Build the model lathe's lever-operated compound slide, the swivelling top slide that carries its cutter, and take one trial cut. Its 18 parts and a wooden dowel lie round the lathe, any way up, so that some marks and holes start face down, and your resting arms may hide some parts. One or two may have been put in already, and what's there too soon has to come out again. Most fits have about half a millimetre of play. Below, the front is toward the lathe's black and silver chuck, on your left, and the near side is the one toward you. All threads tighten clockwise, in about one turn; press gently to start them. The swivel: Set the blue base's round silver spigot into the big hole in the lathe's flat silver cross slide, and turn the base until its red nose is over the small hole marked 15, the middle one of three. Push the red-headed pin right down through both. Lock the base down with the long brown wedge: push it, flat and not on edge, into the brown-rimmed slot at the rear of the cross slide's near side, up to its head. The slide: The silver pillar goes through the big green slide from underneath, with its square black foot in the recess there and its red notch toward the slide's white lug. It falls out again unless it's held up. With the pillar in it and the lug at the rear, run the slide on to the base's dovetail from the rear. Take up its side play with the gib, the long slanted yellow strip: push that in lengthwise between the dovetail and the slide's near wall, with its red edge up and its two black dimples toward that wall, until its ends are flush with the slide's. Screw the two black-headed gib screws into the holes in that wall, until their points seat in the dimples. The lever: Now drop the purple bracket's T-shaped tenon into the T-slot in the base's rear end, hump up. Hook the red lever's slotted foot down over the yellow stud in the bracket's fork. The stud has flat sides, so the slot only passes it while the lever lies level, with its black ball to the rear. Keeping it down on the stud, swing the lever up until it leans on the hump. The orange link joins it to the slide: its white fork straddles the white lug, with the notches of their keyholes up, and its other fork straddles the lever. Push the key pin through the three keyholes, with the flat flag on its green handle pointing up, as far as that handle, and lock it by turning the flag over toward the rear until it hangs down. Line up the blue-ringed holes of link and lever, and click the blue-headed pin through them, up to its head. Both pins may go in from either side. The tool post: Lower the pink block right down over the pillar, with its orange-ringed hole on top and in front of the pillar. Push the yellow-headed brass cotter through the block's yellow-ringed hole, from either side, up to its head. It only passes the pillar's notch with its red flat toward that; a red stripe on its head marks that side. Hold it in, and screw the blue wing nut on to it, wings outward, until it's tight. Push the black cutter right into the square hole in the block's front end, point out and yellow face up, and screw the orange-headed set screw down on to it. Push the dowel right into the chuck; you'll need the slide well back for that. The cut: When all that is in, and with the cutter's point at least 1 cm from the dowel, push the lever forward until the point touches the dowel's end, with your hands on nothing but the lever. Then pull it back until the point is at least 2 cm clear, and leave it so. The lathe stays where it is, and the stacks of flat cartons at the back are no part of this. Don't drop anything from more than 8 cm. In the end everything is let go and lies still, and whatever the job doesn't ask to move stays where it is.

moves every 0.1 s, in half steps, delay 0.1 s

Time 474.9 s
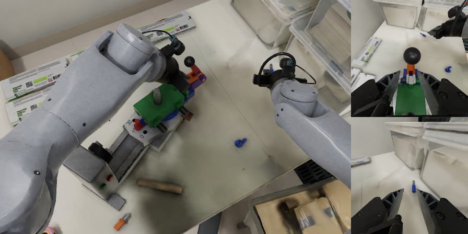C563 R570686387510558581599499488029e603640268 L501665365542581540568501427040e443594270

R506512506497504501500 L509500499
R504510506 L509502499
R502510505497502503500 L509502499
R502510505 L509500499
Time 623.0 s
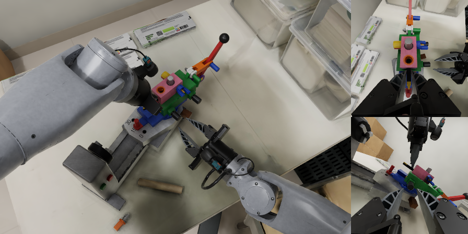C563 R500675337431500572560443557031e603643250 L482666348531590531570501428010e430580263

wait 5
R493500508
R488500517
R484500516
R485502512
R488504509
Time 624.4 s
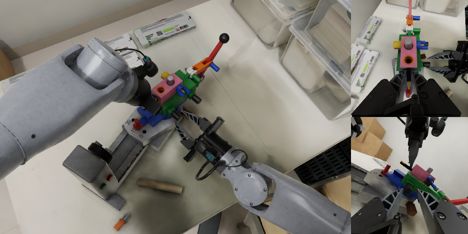C563 R497675343431499573560442556031e599646253 L482666348531590531570501428010e430580263

R490502503
R494504500498500499469
R497504497498500499469
R500500500500502500483
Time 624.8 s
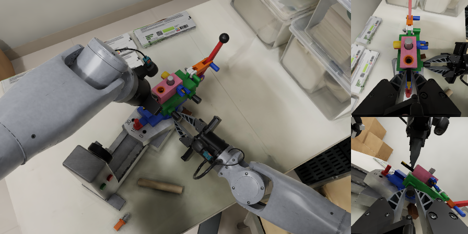C563 R495675343431500572559443556018e598647253 L482666348531590531570501428010e430580263

R502500501500500500483
R502502501500500500483
hold
hold
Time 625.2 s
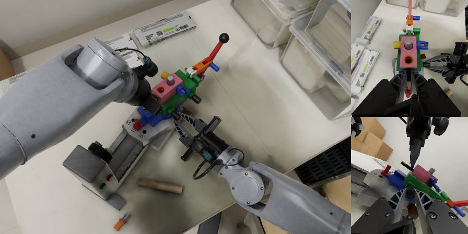C563 R495675343431500573560443556018e598647253 L482666348531590531570501428010e430580263

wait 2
R500500500483500517490
R499500502466500537490
R501500503460500541490
R502500501460500541490
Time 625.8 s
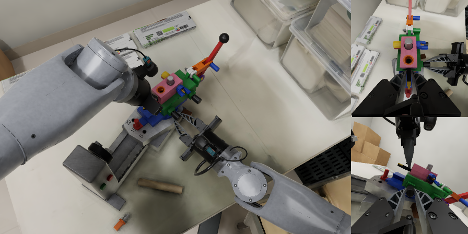C563 R495675343431500572568464564018e597647252 L482666348531590531570501428010e430580263

R501500503460502541490
R501500503460502541490
R501500503460500543490
R501498503460500543490
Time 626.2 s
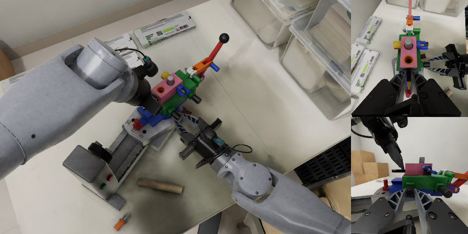C563 R495675343431500572572506569018e595648249 L482666348531590531570501428010e430580263

R502500501460502541490
R502500501462502542490e481510476
R501498503461502544490
R502500501460502543490
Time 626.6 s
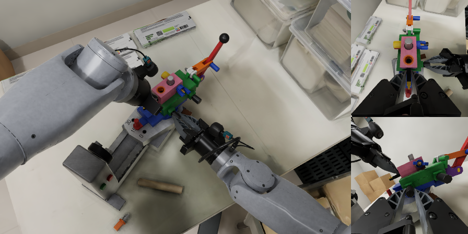C563 R495675344431500572564548561018e593650246 L482666348531590531570501428010e430580263

R502500501477500524490
R502500501494500506490
hold
hold
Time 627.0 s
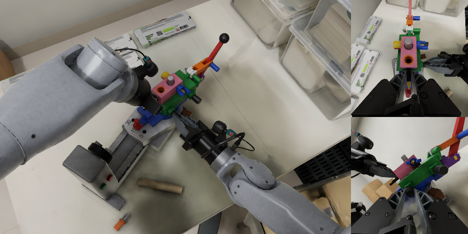C563 R495675344431500572556564553017e591651244 L482666348531590531570501428010e430580263

R502500501477500524490
R502500501456500546490
R502498501472502531490
R502498501493502508490
hold
